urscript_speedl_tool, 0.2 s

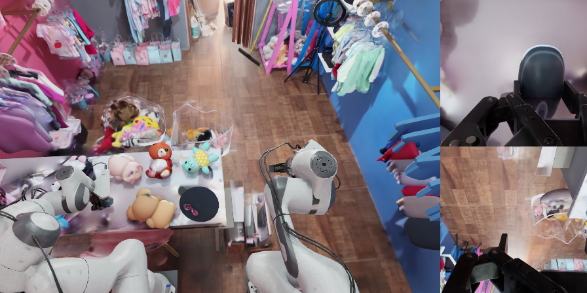R 249 859 498, -3 88 48, -100 0 -7, 88. L -588 1207 503, 4 100 6, 22 5 -97, 52. Camera 1270, 0 82 57, 100 0 0

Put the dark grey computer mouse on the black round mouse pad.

speedl(in_tool([0.000, 0.000, 0.000, 0.00, 0.00, 0.00]), a=5) # right
rq_move(0) # right
speedl(in_tool([0.112, -0.001, -0.097, 0.00, -0.03, -0.02]), a=5) # left
rq_move(222) # left
